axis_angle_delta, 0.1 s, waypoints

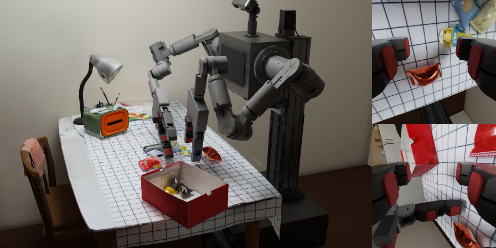R 410 74 109, 7 86 -50, -4 -50 -86, 106. L 284 7 53, -3 -34 -94, -15 -93 34, 106. Camera 943 1740 851, -32 -88 -34, -94 34 0

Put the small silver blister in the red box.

right position: -0.5 0.6 -2.2; rotation: 0.97 0.16 0.20 0.5
left position: -0.4 -0.2 -0.1; rotation: -0.50 0.17 0.85 3.0
